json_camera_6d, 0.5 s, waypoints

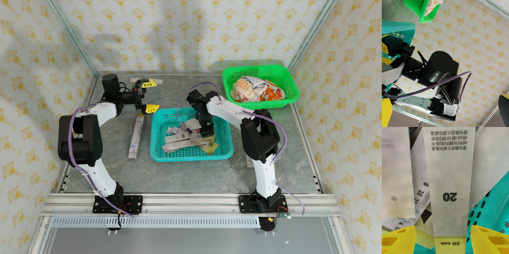R 67 16 921, 2 47 88, -23 -86 46, 50. L -154 -135 817, 99 -9 11, -2 -87 -50, 93. Camera 855, 0 -50 -87
{"right": {"position": [0.067, 0.016, 0.921], "rotation": [-0.972, 0.217, -0.088, -0.234, -0.858, 0.457], "gripper": 0.050}, "left": {"position": [-0.154, -0.135, 0.817], "rotation": [-0.146, -0.492, 0.858, -0.024, -0.866, -0.500], "gripper": 0.093}}

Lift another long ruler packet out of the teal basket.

{"right": {"position": [0.067, 0.018, 0.934], "rotation": [-0.968, 0.236, -0.090, -0.251, -0.857, 0.450], "gripper": 0.049}, "left": {"position": [-0.154, -0.135, 0.817], "rotation": [-0.144, -0.493, 0.858, -0.025, -0.865, -0.501], "gripper": 0.093}}
